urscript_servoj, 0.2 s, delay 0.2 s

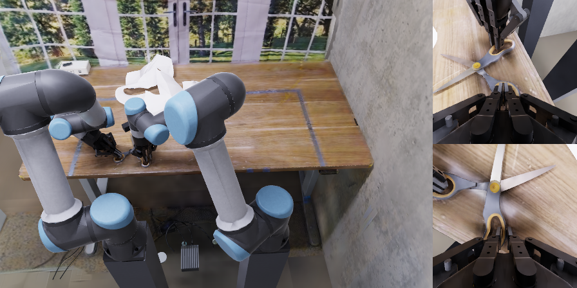R joints -142 -62 109 -137 -90 4, 367 199 25, 0 0 -100, 54 -84 0, 9. L joints -166 -67 122 -120 -128 129, 386 325 29, -19 -68 -71, -96 28 -1, 2. Camera -543 -37 1143, 65 -4 -76, -6 -100 0
servoj([-2.4849, -1.0878, 1.9058, -2.3827, -1.5710, 0.0775]) # right
rq_move(229) # right
servoj([-2.9009, -1.1651, 2.1369, -2.0867, -2.2353, 2.2509]) # left
rq_move(250) # left

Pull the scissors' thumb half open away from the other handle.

rq_move(254) # right
servoj([-2.9013, -1.1523, 2.1170, -2.0646, -2.2253, 2.2747]) # left
rq_move(252) # left
